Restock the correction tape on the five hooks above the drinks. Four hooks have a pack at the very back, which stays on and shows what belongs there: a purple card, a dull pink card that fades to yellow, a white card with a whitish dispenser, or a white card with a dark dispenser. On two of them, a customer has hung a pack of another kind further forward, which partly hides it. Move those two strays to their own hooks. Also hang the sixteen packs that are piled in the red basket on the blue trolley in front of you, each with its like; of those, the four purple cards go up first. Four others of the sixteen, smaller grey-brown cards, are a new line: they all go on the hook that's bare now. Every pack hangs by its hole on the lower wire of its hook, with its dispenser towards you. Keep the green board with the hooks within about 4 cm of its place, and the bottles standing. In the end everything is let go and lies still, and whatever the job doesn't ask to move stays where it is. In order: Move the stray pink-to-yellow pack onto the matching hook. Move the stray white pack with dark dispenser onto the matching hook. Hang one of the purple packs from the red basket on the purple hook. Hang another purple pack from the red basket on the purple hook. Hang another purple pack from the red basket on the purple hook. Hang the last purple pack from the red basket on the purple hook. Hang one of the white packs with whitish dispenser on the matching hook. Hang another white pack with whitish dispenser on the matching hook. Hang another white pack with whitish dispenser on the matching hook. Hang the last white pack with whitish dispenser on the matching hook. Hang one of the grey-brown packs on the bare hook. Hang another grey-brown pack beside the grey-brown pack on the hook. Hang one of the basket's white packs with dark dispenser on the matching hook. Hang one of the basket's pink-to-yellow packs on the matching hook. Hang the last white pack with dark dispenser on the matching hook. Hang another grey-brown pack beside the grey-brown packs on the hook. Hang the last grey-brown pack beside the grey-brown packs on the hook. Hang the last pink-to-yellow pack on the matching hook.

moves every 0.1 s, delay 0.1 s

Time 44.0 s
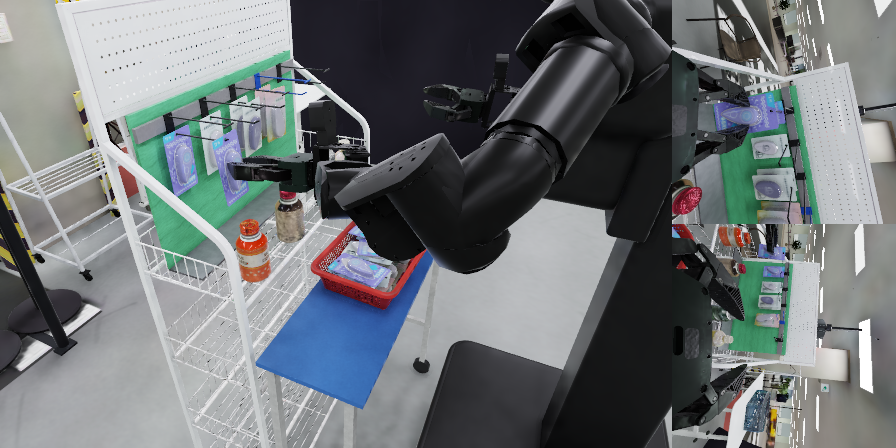C533 R545586534404493528528492596090e678577476 L446594451409509540541519589033e525559348

L482503507
L475501510
L473499509
L478500507
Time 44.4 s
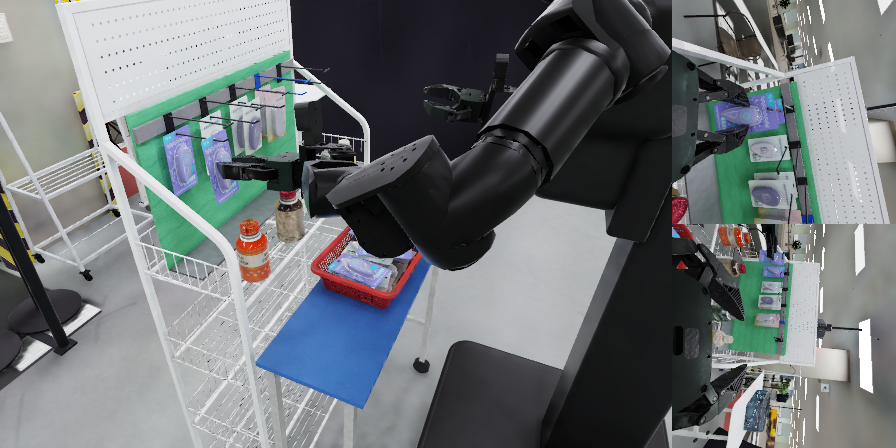C533 R545586534404493528528492596090e678577476 L439595455409509540541518589033e523561351

L482500506
L490501503
L491501502
L491501503
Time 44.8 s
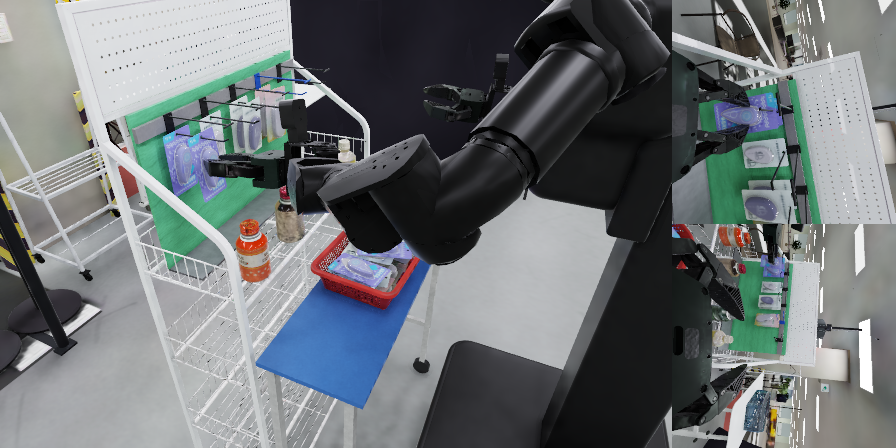C533 R545586534404493528528492596090e678577476 L434595457409509540541519589033e521562355

L491500503
L492500502
L493501502
L493500503
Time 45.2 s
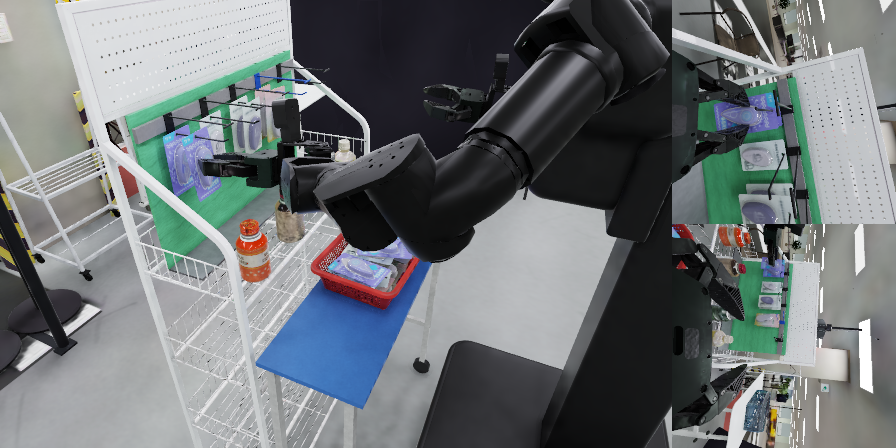C533 R545586534404493528528492596090e678577476 L430595458409509540541519589033e520563357

L493501503
L495500501
L497501499499499500518
L499500500499499500518
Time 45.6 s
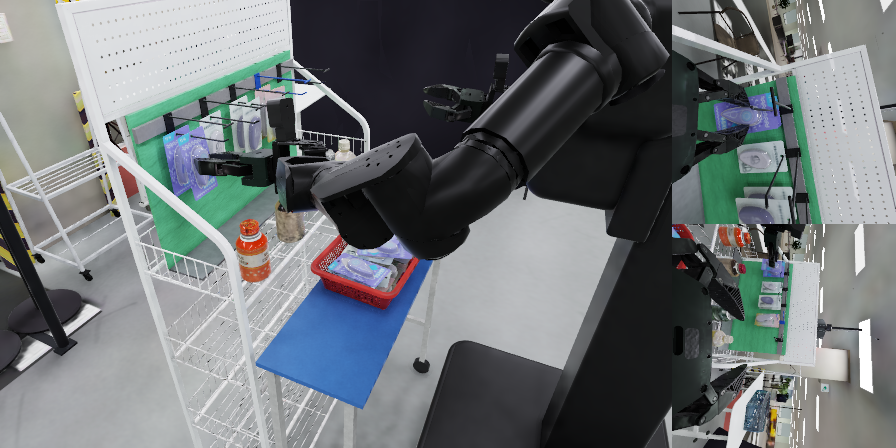C533 R545586534404493528528492596090e678577476 L428596459409509540541519589033e519564358

L500500500500500500515
L500500499500500500506
hold
hold
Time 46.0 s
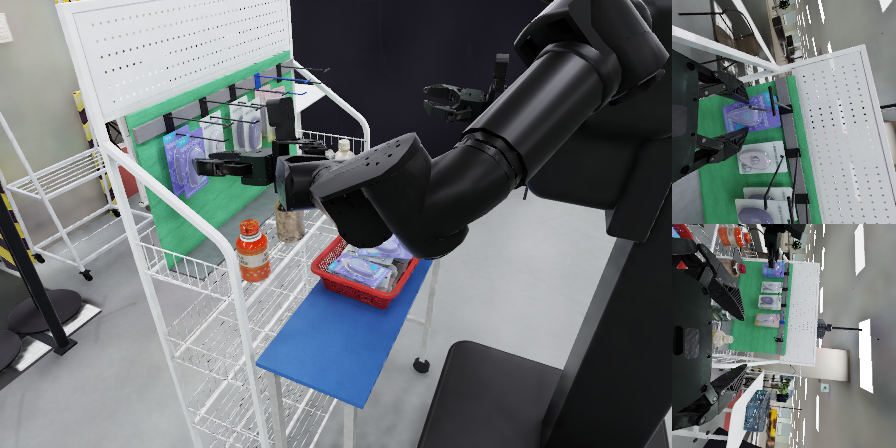C533 R545586534404493528528492596090e678577476 L428595459409509540541519589049e519563359

hold
hold
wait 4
L511501495
L522502491
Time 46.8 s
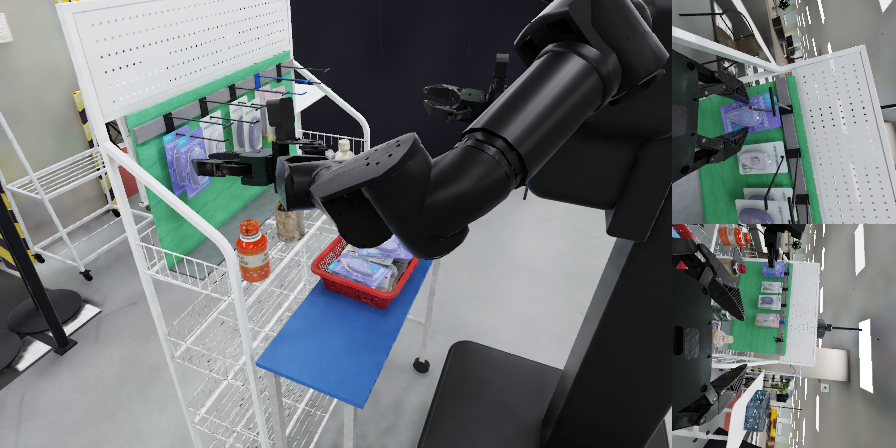C533 R545586534404493528528492596090e678577476 L428595459408509539540519590049e520563358

L532503490500502499500
L536502491500503498500
L536501490499502498500
L525500495
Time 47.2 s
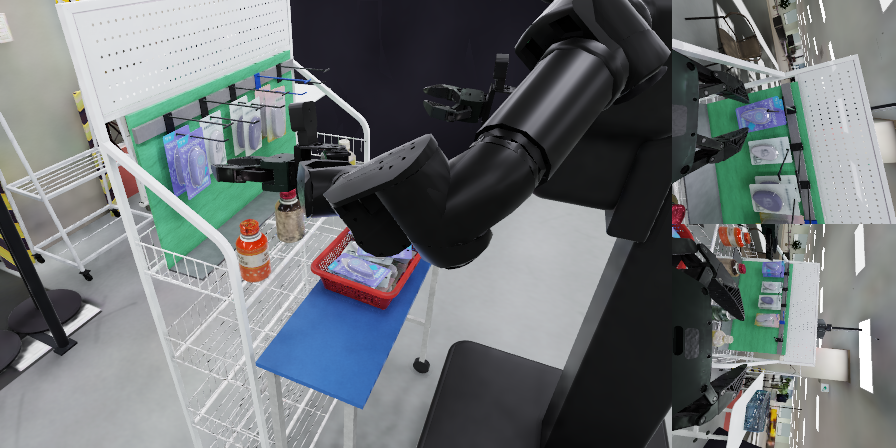C533 R545586534404493528528492596090e678577476 L440596454409511540541519589049e523561351

L526503498498504497500
L532505498496506495500
L538507499495508494500
L525504502497505496500
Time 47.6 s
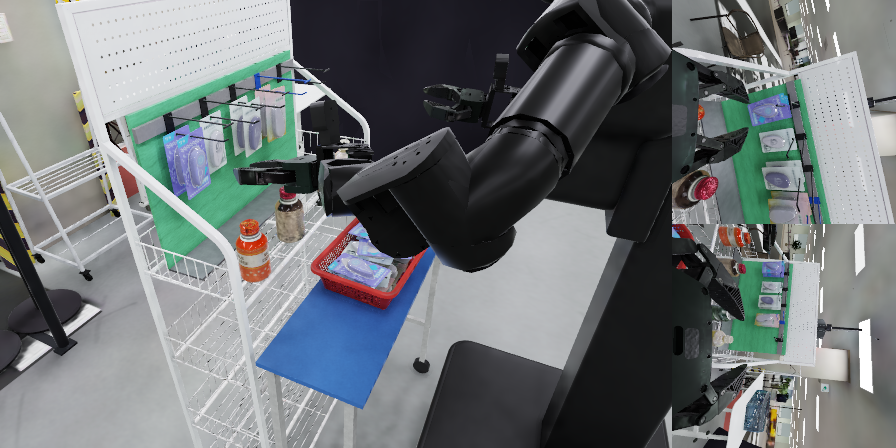C533 R545586534404493528528492596090e678577476 L452597452412517545547521585049e526556345

L524506504495506494500
L531508506493510491500
L525503506495509494500
L524506507494509493500e504493493
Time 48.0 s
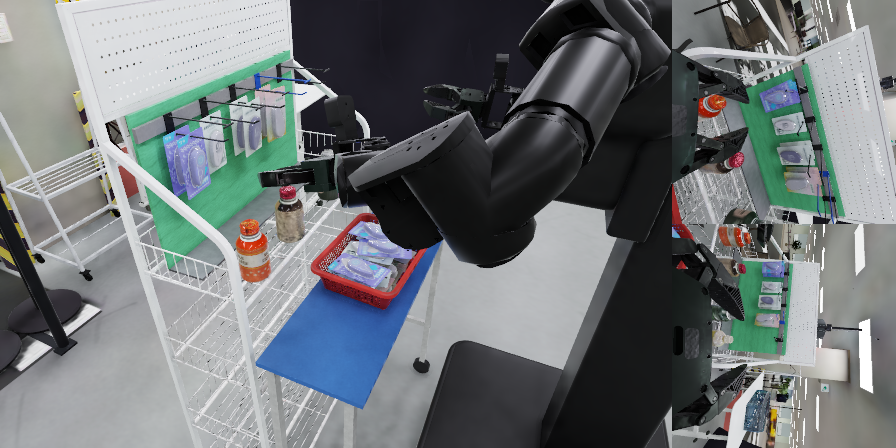C533 R545586534404493528528492596090e678577476 L462601453419528551557522579049e528552341

L529512507492511489500
L527511507491511488500
L522512508491511488500
L518512508492511488500
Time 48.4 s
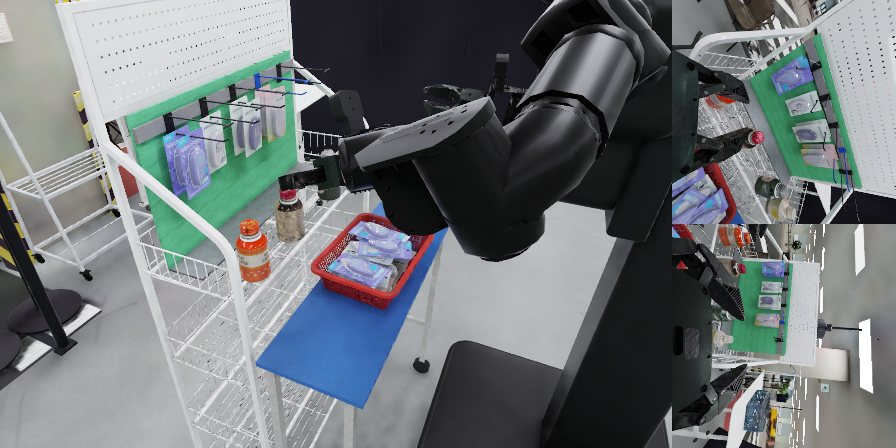C533 R545586534404493528528492596090e678577476 L474607456434549558573520566049e528548339

L514514506492511488500
L512515506491510488500
L511515507491510488500
L512514508491511488500
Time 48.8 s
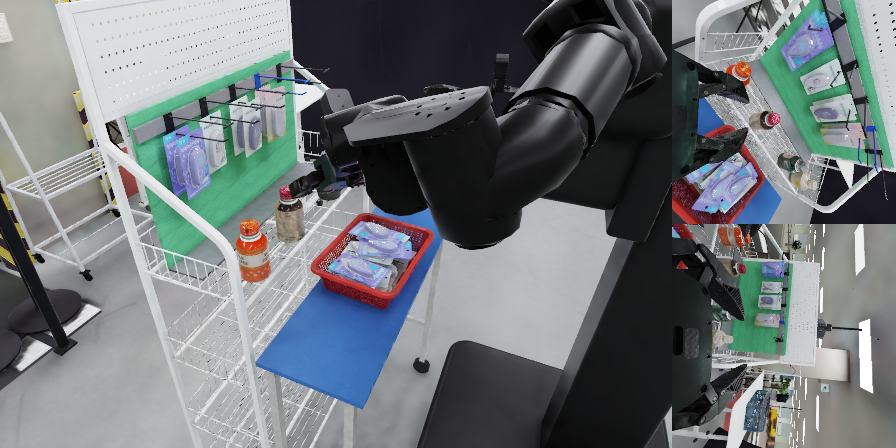C533 R545586534404493528528492596090e678577476 L482615458455567559585512551049e525547341

L511515506491510488500
L504507504488523507500
L498501502487535524500
L503499502491525517500
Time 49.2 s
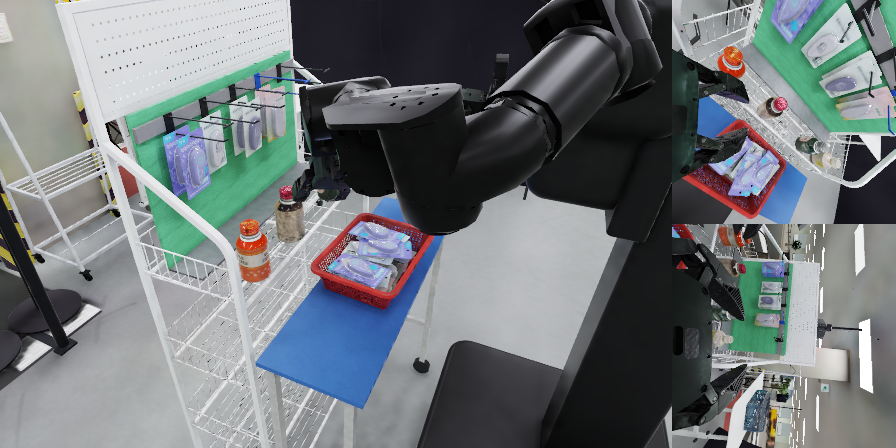C533 R545586534404493528528492596090e678577476 L485620459471577556594514530049e520547347

L506501501491523515500
L501499501493520514500
L506501501492523516500
L502500501493520514500
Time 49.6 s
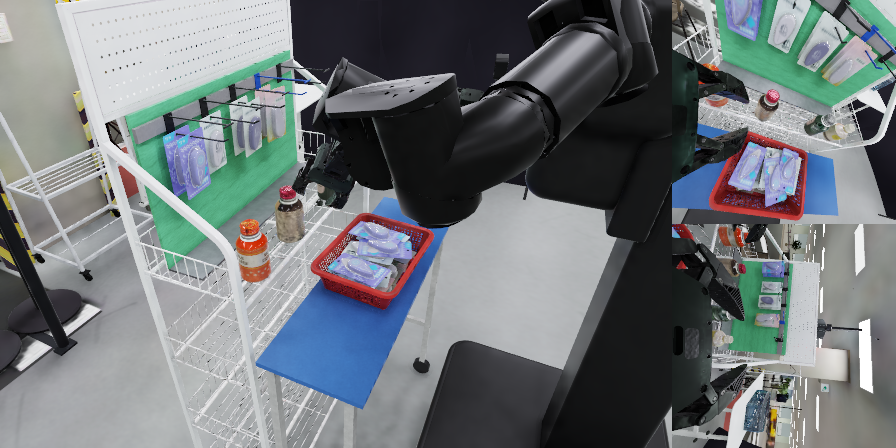C533 R545586534404493528528492596090e678577476 L484619460470577556589544487049e519545347

L506502500491525516500
L502500500492520514500
L505504498489527518500
L502501501486539527500e505497493
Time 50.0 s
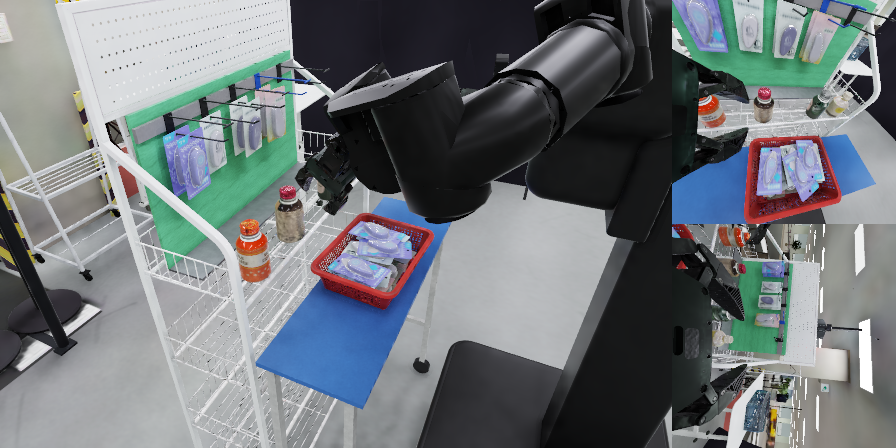C533 R545586534404493528528492596090e678577476 L485619460471577557567559455049e519543346

L502505496483543531500e505496493
L501506495482544532500
L500505495482543531500
L496502497483542531500
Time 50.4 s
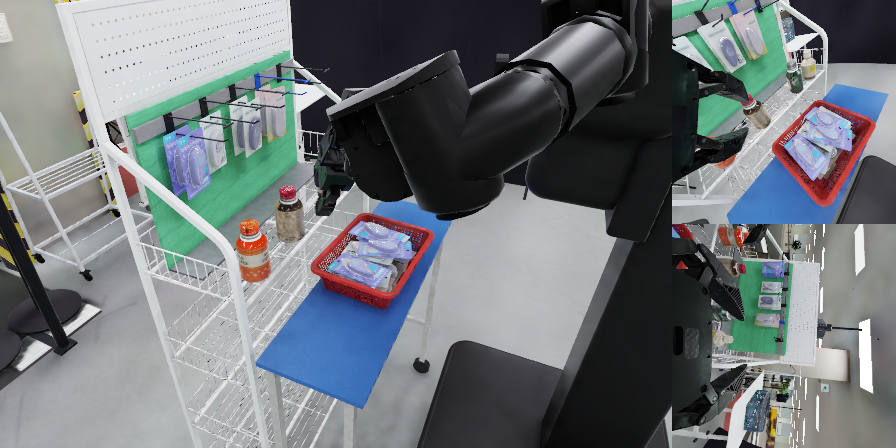C533 R545586534404493528528492596090e678577476 L487619461472577557496559419049e520540345

L496501498484542531500
L507509505486529513500
L517519511487514495500
L520519519488507493500e477509537
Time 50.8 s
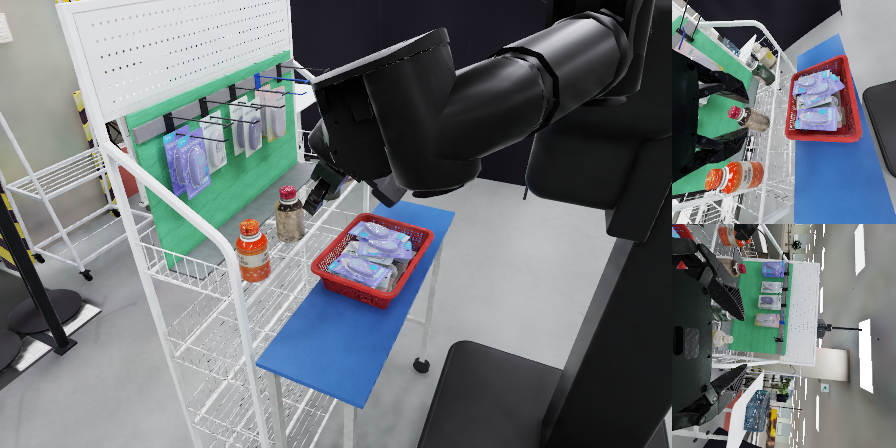C533 R545586534404493528528492596090e678577476 L489622462478582553444534425049e516538350

L518518519487505496500e480512539
L522517522488505497500
L520516523489504499500
L520516523489503500500
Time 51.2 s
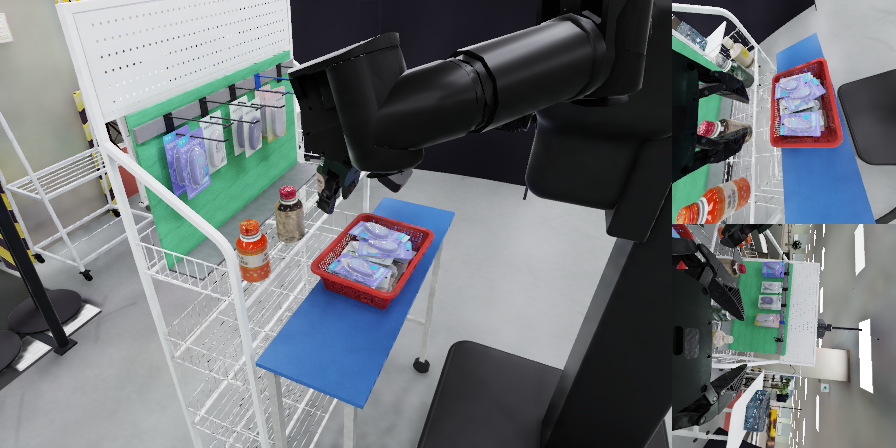C533 R545586534404493528528492596090e678577476 L498629470487591539440524424049e507541366

L521517524489502500500
L513511516493501500500
L514511515492502500500
L516514518489502500500
